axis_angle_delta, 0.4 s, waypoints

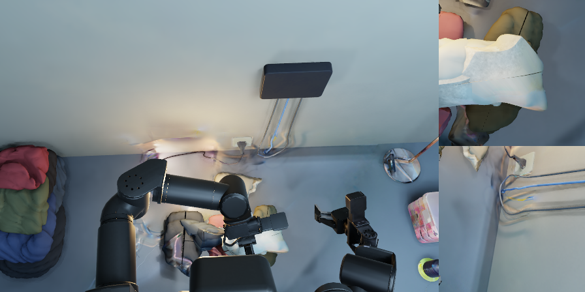R 350 -333 223, 77 21 -60, 26 -96 1, 107. L 252 -73 133, 3 -13 -99, -98 -19 -1, 107. Camera 42 19 1328, 41 0 -91, 0 -100 0

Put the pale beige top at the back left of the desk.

left position: 0.1 -1.4 -7.8; rotation: 0.69 -0.14 0.71 6.0
